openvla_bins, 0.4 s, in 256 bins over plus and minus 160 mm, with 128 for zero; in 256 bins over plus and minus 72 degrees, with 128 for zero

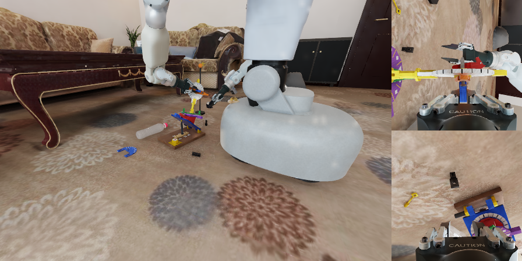R 107 -186 1211, -66 74 -12, 39 20 -90, 41. L 13 -246 1010, 73 12 68, 25 -96 -10, 13. Camera 474, 0 -91 -41

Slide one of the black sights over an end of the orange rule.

129 173 147 146 130 126 105 128 128 128 128 128 128 0
